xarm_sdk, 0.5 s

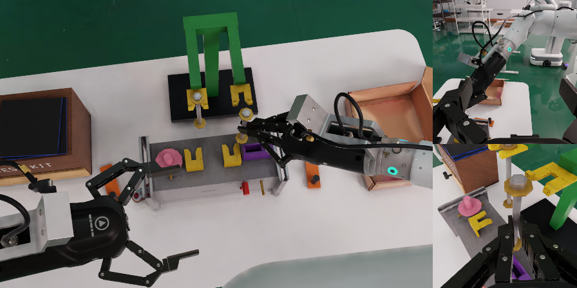R 546 -51 251, 44 77 -47, 87 -50 0, 8. L 359 47 462, 16 -98 -9, -99 -16 0, 103. Camera 253 27 980, 34 -3 -94, -8 -100 0
right.set_servo_cartesian([545.9, -51.4, 251.3, -179.5, -62.0, 59.9])
right.set_gripper_position(65)
left.set_servo_cartesian([358.8, 46.6, 461.8, -180.0, -84.8, -80.6])
left.set_gripper_position(850)

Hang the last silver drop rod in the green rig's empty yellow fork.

right.set_servo_cartesian([548.5, -51.6, 255.6, -180.2, -62.4, 60.3])
right.set_gripper_position(0)
